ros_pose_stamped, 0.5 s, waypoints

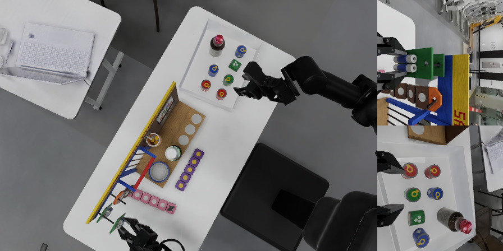R 462 -334 139, 58 -7 -82, -11 -99 0, 54. L 590 342 231, 89 -2 -45, -2 -100 0, 30. Camera 523 4 1151, 4 -8 -100, -88 -48 0
right_pose: {position: {x: 0.4618, y: -0.3345, z: 0.1393}, orientation: {x: 0.951, y: -0.053, z: 0.303, w: 0.018}}
right_gripper: {position: 0.0543}
left_pose: {position: {x: 0.5899, y: 0.3424, z: 0.2308}, orientation: {x: 0.851, y: -0.007, z: 0.525, w: 0.007}}
left_gripper: {position: 0.0298}

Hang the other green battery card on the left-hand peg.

right_pose: {position: {x: 0.4618, y: -0.3346, z: 0.1395}, orientation: {x: 0.951, y: -0.052, z: 0.303, w: 0.018}}
right_gripper: {position: 0.0540}
left_pose: {position: {x: 0.6037, y: 0.3403, z: 0.2290}, orientation: {x: 0.851, y: -0.008, z: 0.524, w: 0.009}}
left_gripper: {position: 0.0094}
